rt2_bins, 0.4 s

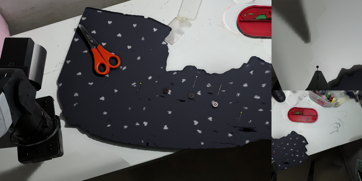R 279 -271 312, 47 1 -88, 3 -100 0, 98. L 170 224 44, -1 0 -100, 97 22 -1, 0. Camera -1 3 708, 38 10 -92, 3 -100 -9

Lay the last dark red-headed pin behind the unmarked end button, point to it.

0 128 128 128 128 128 128 0 141 108 141 128 127 73 255
